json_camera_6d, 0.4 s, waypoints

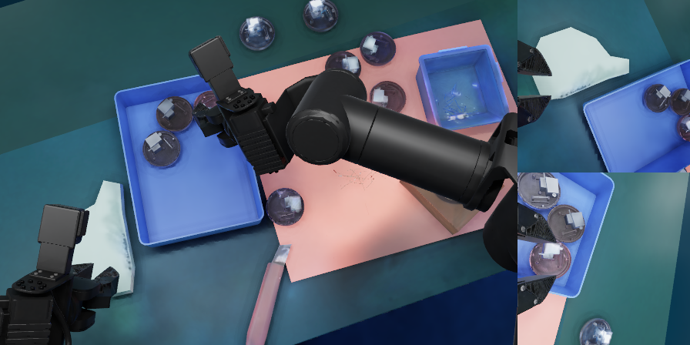R -66 -115 1020, -31 -25 92, 85 -51 14, 40. L -230 147 897, 6 -8 100, 98 18 -5, 25. Camera 1046, 0 -26 -97
{"right": {"position": [-0.066, -0.115, 1.020], "rotation": [-0.430, -0.823, -0.371, 0.849, -0.509, 0.143], "gripper": 0.040}, "left": {"position": [-0.230, 0.147, 0.897], "rotation": [0.174, -0.981, -0.086, 0.983, 0.179, -0.050], "gripper": 0.025}}

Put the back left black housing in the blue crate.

{"right": {"position": [0.086, -0.106, 1.029], "rotation": [-0.563, -0.740, -0.369, 0.742, -0.649, 0.169], "gripper": 0.042}, "left": {"position": [-0.230, 0.147, 0.897], "rotation": [0.174, -0.981, -0.086, 0.983, 0.179, -0.050], "gripper": 0.026}}
